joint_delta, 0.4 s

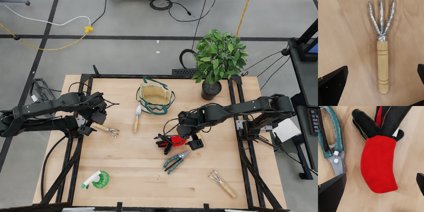R joints 2 89 58 -37 -7 -17, -30 -117 94, -13 37 -92, 94 34 0, 80. L joints 29 51 32 -62 10 49, 38 326 71, -9 -21 -97, -93 38 1, 80. Camera -291 4 1015, 42 1 -91, 1 -100 0

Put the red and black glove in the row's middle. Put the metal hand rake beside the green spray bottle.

R508520485535501503500 L482502468538497475474
